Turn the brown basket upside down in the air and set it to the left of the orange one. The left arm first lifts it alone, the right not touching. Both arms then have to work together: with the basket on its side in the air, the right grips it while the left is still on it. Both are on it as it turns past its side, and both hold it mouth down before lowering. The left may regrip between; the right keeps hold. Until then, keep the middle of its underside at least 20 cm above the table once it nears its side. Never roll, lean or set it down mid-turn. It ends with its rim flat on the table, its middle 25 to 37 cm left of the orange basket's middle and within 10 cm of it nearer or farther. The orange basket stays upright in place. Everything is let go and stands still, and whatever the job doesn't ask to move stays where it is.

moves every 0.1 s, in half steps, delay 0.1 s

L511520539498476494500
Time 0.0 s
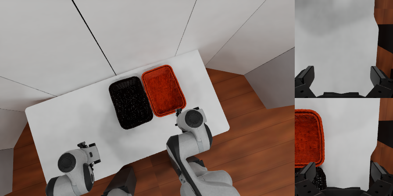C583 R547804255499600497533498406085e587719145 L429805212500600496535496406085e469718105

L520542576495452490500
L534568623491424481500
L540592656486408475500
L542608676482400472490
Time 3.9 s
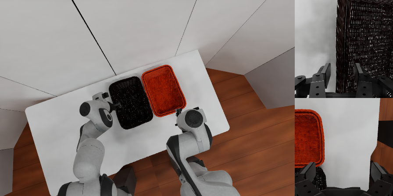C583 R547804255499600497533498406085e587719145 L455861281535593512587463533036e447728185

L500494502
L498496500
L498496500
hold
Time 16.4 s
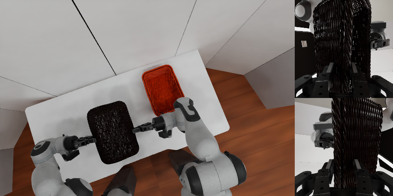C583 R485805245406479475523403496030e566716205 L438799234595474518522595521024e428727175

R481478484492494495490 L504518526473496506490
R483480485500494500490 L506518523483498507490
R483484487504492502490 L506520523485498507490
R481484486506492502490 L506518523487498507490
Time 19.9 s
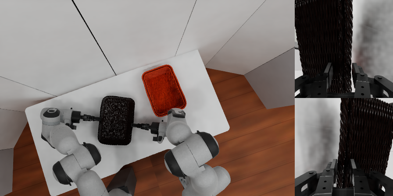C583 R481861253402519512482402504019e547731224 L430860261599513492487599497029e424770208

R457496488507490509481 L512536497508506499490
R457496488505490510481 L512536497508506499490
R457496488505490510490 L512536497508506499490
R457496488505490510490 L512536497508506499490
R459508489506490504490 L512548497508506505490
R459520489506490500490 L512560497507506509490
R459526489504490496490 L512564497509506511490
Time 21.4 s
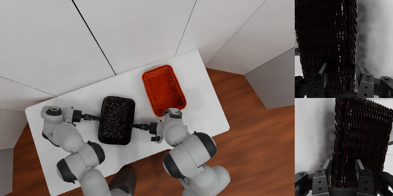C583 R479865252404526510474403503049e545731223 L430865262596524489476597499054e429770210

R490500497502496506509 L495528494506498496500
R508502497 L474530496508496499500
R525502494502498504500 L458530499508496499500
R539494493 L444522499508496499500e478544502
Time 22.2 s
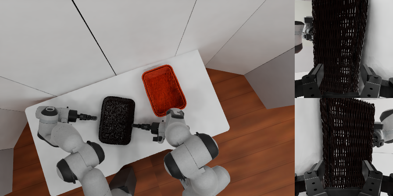C583 R485865253405531511470405505058e549727218 L421863263595529491471596500058e428770210

R530396482499492466500 L474432498505502488500
R516394479500492472500 L482430499503502488500
R508404475502490478500 L486434497503500488500
R502438470501490490500 L491456493501500490500
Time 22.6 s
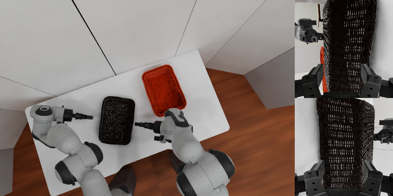C583 R489852254412547512454412507058e559717203 L418854264595529491471596502058e427768209

R502472472500488496500 L495476490499500490500e494510502
R502500474500488498500 L497492486497500490500e494516504
R502514478500488498500 L501500486497500488500
R499514482500488500500 L503502488497500488500
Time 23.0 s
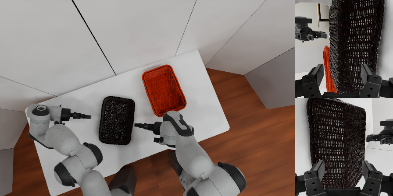C583 R490847253413549512452413507058e565713195 L417851264595529492471596503058e427766208

R497510484500488500500 L503504490499500488500
R495508488500490500500 L501506492499500490500
R495506494500494502500 L498508496500500494500
R494506496 L496506498
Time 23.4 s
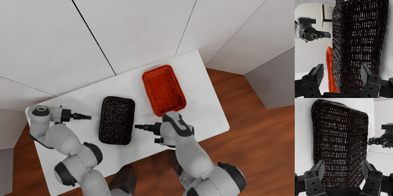C583 R490847251413549509451413505058e565713195 L418851262597524491476597501058e427767208

R496506500 L494502502
R500508500 L494498502
R500506504 L494496502
R502504506 L496498502
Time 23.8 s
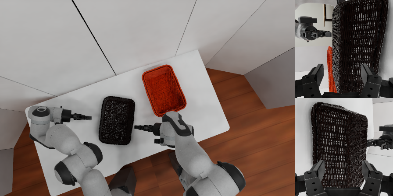C583 R489848250413549508452413505058e564714195 L418851263597524492476597501058e427768208

R499500508
R499498508
R499498508 L500504498
R500498504 L500502498
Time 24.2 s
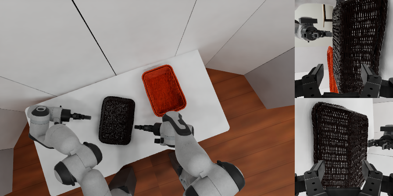C583 R490848250413549508452413505058e564714196 L417851263597524491476597502058e426768208

hold
hold
hold
hold
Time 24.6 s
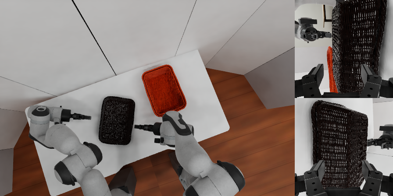C583 R490848251413548508452413505058e564714196 L417851263597524491476597502058e426769208

hold
hold
hold
hold
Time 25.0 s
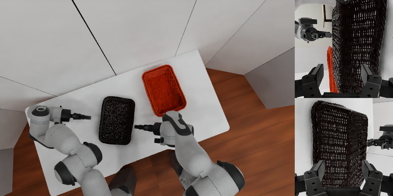C583 R490848250413548508452413504058e564714196 L417851263597524491476597502058e426769208

hold
hold
hold
hold
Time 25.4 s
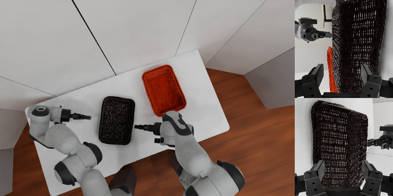C583 R490848251413548508452413505058e564714196 L417851263597524491476597502058e426769208

hold
hold
hold
hold
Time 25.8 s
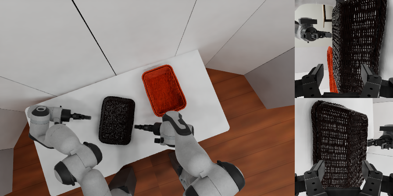C583 R490848251413548508452413505058e564714196 L417851263597524491476597502058e426769208

done
